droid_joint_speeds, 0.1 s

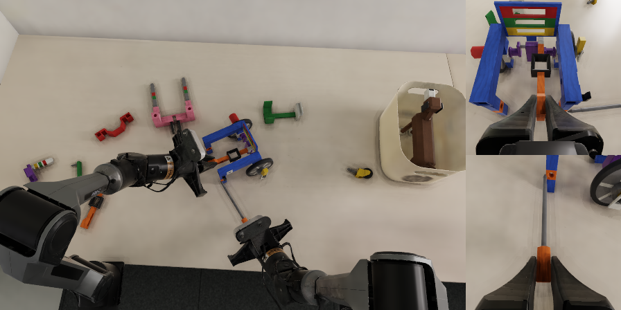R joints 87 99 -21 71 -38 -25, 142 -34 38, 60 38 -70, 56 -83 3, 14. L joints -24 97 -35 78 -31 -45, 288 70 90, 36 -65 -67, -88 -47 -2, 9. Camera -3 0 878, 37 2 -93, 6 -100 0

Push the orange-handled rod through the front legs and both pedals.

[0.00, 0.00, 0.00, 0.00, 0.00, 0.00, 1.00, 0.01, 0.10, 0.02, -0.21, -0.05, 0.27, 1.00]
